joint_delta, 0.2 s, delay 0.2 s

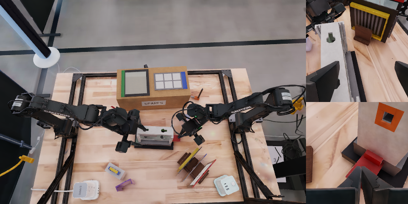R joints -6 81 24 12 -28 -25, -49 -134 59, -41 67 -62, 85 53 0, 0. L joints -9 79 59 -17 7 4, -82 57 212, -24 -76 -60, -96 29 2, 66. Camera -291 9 1034, 41 -1 -91, -3 -100 -1

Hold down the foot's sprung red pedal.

L512517519493467482499
